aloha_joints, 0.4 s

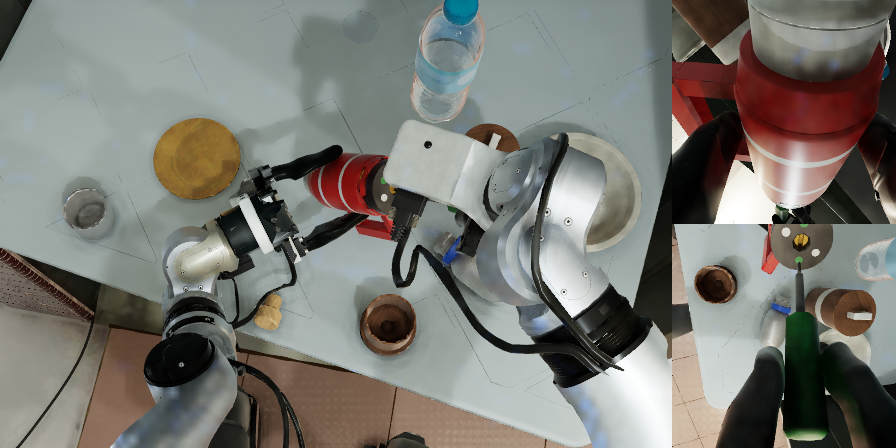R joints -123 -52 91 14 35 58 82, 327 -107 264, 25 18 -95, 95 -23 21, 18. L joints -62 -9 127 56 -73 80 65, 385 7 111, 57 -82 7, 64 49 58, 59. Camera 87 -28 937, 30 4 -95, 15 -99 0
[-1.082, -0.157, 2.221, 0.969, -1.276, 1.403, 1.141, 0.83, -2.152, -0.913, 1.596, 0.251, 0.602, 1.009, 1.423, 0.25]

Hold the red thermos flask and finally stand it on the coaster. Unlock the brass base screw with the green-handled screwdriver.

[-1.060, -0.185, 2.085, 0.965, -1.449, 1.365, 1.175, 0.65, -2.174, -0.845, 1.657, 0.355, 0.675, 0.972, 1.413, 0.07]
